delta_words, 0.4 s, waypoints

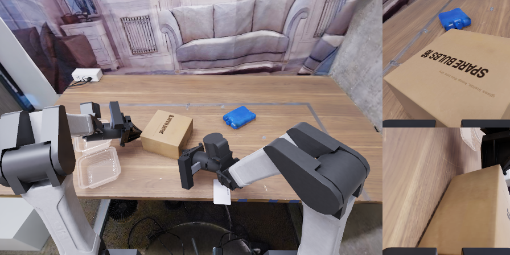R -28 585 439, -79 40 47, -12 -85 52, 0. L -194 566 504, 85 32 41, 35 22 -91, 0. Camera 622, -1 72 69, 100 1 0

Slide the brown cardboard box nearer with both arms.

R right 26 up 28 near 27 tipaway 4 ccw 2 tipleft 4 L right 53 up 9 near 26 tipaway 5 cw 7 tipleft 1
